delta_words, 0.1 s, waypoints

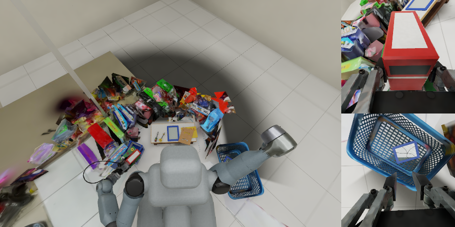R 596 1264 270, 0 100 0, -67 0 74, 30. L -335 1356 301, 38 53 76, 64 44 -63, 50. Camera 1647, 0 88 47, 100 1 0

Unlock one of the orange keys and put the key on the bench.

R left 1 down 1 tipaway 0 close 1 L right 26 up 17 away 19 tipaway 2 cw 4 tipleft 4 close 41
